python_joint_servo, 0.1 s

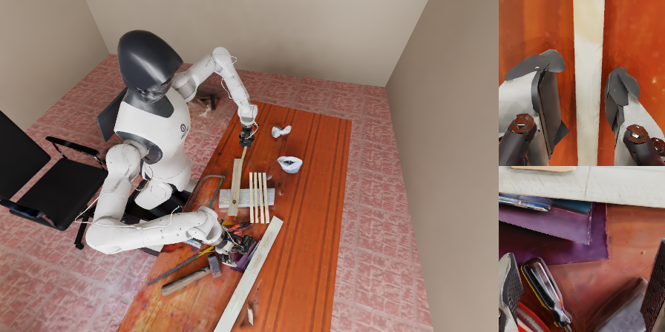R joints -13 -18 15 -104 -6 37 55, 503 -370 130, 53 -4 -85, -8 -100 0, 78. L joints -25 -18 52 -110 40 -36 -30, 314 330 14, 2 -20 -98, -99 -10 0, 25. Camera 654 -681 1170, -19 59 -79, 95 30 0
right.servo_j([-0.223, -0.318, 0.266, -1.809, -0.110, 0.641, 0.953])
right.gripper.move(0.078)
left.servo_j([-0.434, -0.318, 0.904, -1.915, 0.706, -0.630, -0.522])
left.gripper.move(0.025)

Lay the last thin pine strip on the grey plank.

right.gripper.move(0.079)
left.servo_j([-0.426, -0.321, 0.905, -1.910, 0.715, -0.625, -0.511])
left.gripper.move(0.000)
